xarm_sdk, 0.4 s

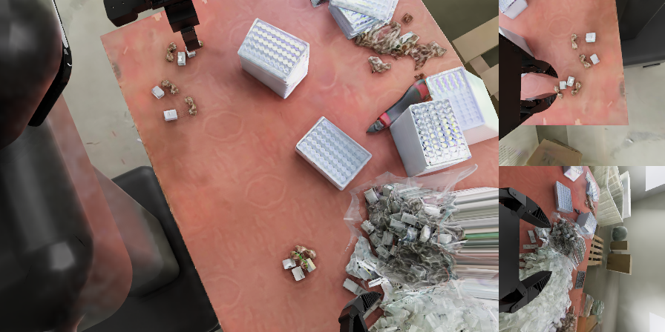R 367 -339 188, 79 21 -57, 25 -97 0, 94. L 286 326 57, 7 0 -100, 14 99 1, 36. Camera 167 -207 952, 12 24 -96, 90 -44 0
right.set_servo_cartesian([367.2, -338.9, 187.6, 180.0, -55.0, 14.7])
right.set_gripper_position(850)
left.set_servo_cartesian([286.1, 325.7, 56.7, 179.4, 4.1, 171.9])
left.set_gripper_position(325)

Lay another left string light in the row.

left.set_servo_cartesian([278.5, 326.0, 23.6, 180.0, 9.8, 176.1])
left.set_gripper_position(330)
